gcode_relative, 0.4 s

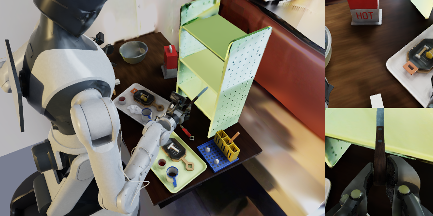R 445 -93 150, 90 39 -17, 40 -92 0, 15. L 255 349 217, 92 -27 -27, -29 -96 -3, 121. Camera -40 -735 1077, 31 57 -76, 88 -47 0

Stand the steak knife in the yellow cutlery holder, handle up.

T1 G91 G1 X-30.6 Y-13.2 Z17.8 A0.0 B0.0 C0.0 S0.0
